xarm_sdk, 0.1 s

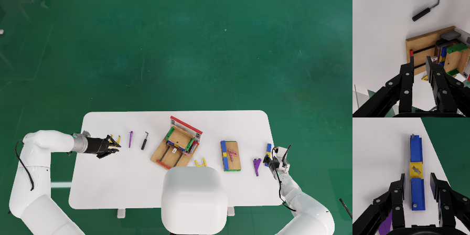R 559 -539 55, 64 -15 -75, -25 -97 -1, 37. L 504 300 250, 29 -42 -86, 77 -44 47, 18. Camera 75 8 1393, 47 1 -88, 4 -100 1
right.set_servo_cartesian([559.5, -538.9, 55.3, -178.9, -41.1, -15.2])
right.set_gripper_position(308)
left.set_servo_cartesian([503.7, 300.2, 249.7, 151.3, 11.5, 54.0])
left.set_gripper_position(152)

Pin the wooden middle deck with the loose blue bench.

right.set_servo_cartesian([569.1, -539.3, 29.3, -179.2, -40.4, -14.8])
left.set_servo_cartesian([503.8, 300.1, 249.7, 151.2, 11.5, 54.0])
left.set_gripper_position(161)
